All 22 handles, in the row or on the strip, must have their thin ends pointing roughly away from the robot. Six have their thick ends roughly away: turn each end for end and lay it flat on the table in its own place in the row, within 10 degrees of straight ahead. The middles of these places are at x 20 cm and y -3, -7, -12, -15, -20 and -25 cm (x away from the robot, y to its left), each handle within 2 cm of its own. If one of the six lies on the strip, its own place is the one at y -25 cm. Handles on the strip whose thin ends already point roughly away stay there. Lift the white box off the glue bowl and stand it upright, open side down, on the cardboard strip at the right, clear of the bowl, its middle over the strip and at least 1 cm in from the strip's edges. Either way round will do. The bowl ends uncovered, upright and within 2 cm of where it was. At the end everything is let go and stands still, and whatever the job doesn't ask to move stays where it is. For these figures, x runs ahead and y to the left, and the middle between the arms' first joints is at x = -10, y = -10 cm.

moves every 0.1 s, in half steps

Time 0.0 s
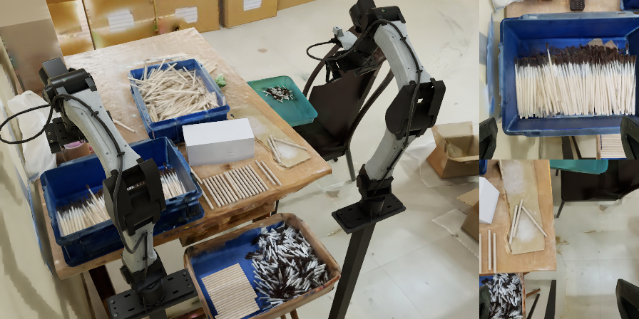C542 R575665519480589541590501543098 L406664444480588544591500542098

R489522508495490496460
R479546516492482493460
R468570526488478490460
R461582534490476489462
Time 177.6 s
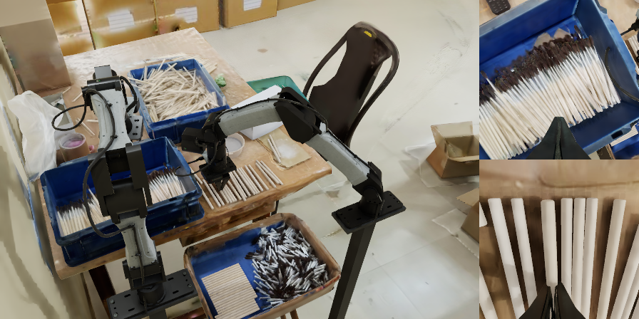C542 R483744483502600500590499544005 L427682464500591541600501498000

R485380515509516529496
R510408519505532522496
R548446527502544512496
R565470533500550509496
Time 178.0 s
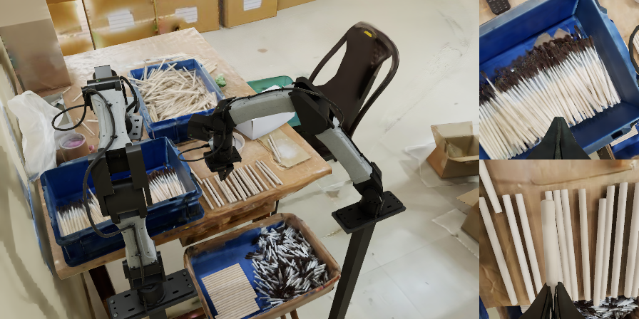C542 R488734483497600501594502533005 L427682464500591541600501498000

R549474537501542511496
R541462544503544514496
R539458545505544518496
R535460536506538515496
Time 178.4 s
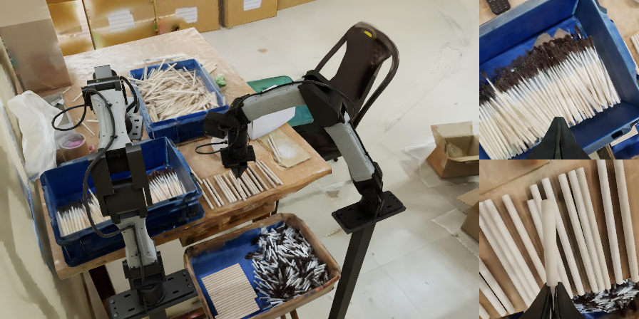C542 R499735488500600500599500513005 L427682464500591541600501498000

R543462538506540515496
R547464541506542515496
R541468535505538513496
R547466541505540513496
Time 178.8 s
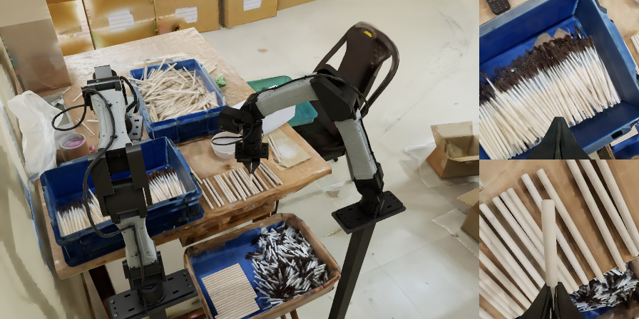C542 R509734492500600501600500494005 L427682464500591541600501498000

R547468541506542515496
R543472534505536513496
R549470537505540513496
R550472539505542513496
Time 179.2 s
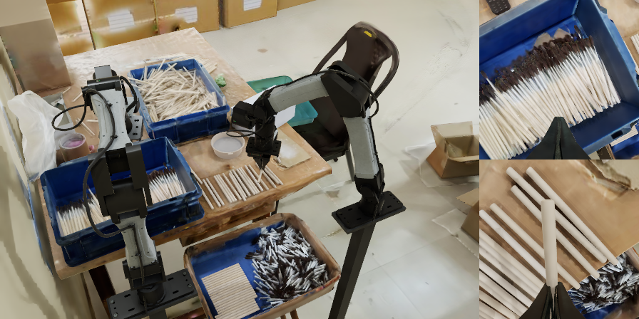C542 R519734496500600501597501475005 L427682464500591541600501498000

R545474533504536512496
R551474536504538512496
R554474537505540513496
R546476532504536512496
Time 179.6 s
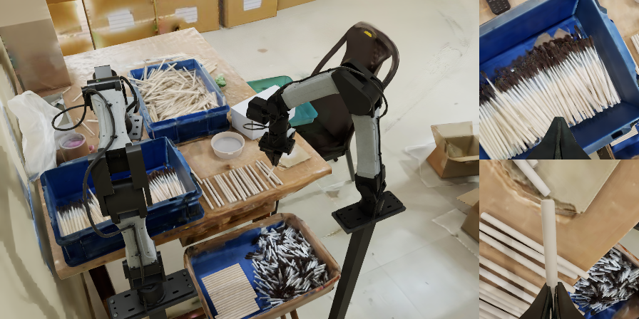C542 R530733500500600501590501457005 L427682464500591541600501498000

R552478534504538512496
R553482533504540512496
R548484527504534512496
R550494526504538512496
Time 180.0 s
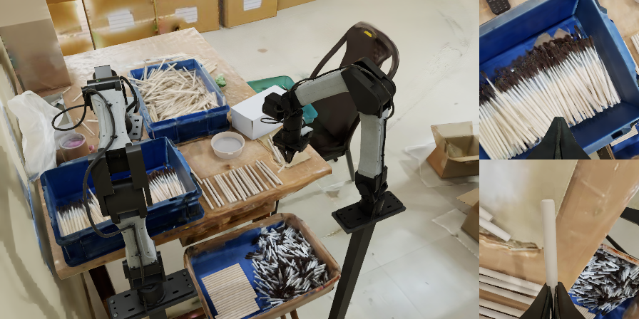C542 R541734504500600501580500440005 L427682464500591541600501498000

R549506524505540513496
R539506518504534512496
R526510516506540511496
R508512516507544514496
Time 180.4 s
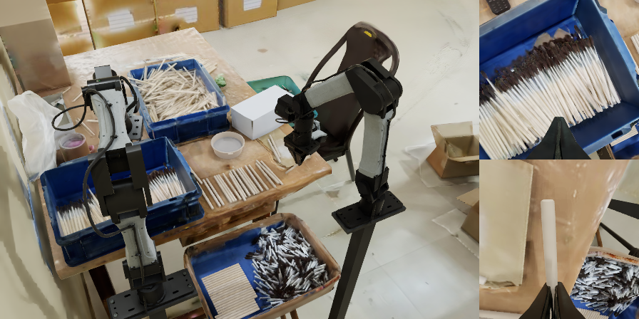C542 R549738505500600500567500426005 L427682464500591541600501498000

R503514510507550514496
R500512509507556514496
R495508512506542511496
R492508511502528508496
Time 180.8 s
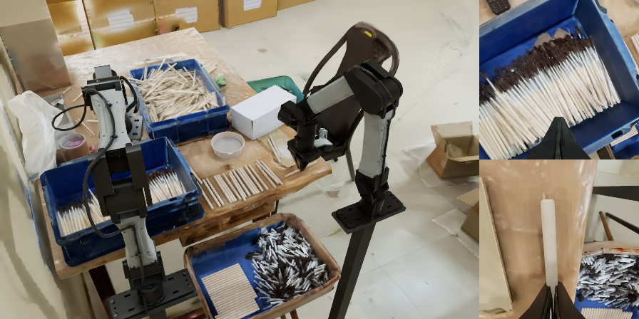C542 R551743504499600500551501414005 L427682464500591541600501498000

R493508508500516504496
R499512503496510502496
R500514500496506500496
R502510499496504500496
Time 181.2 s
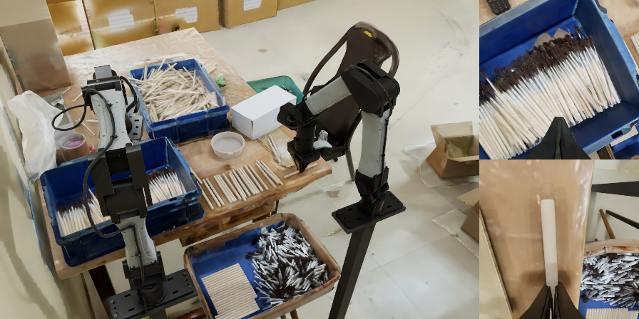C542 R551745504500600499547499412005 L427682464500591541600501498000

R500506500496504502522
R499500503499504503522
R497498504499504503516
R497498504
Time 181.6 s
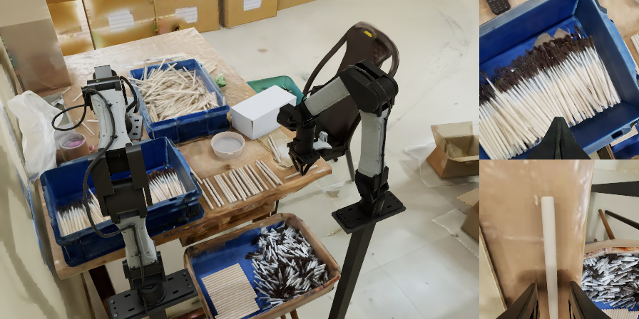C542 R551746504501600498547498412026 L427682464500591541600501498000

R497498504
R497496504
R491486509504502507500
R487476514507502510500
R481464519512502514500
R476454524516502517500
R478458523515458515500
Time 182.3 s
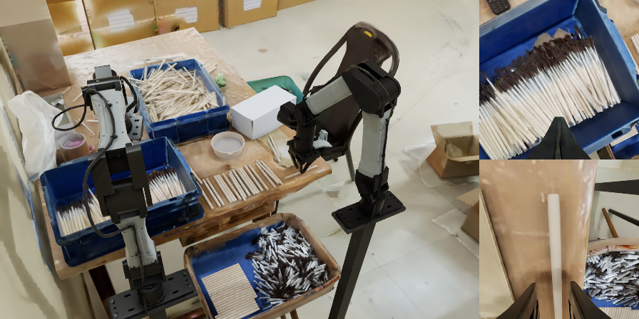C542 R550743505498600501548502412026 L427682464500591541600501498000

R483468518514412509500
R486478512512374501500
R489480510511354499500
R489482510512342498500
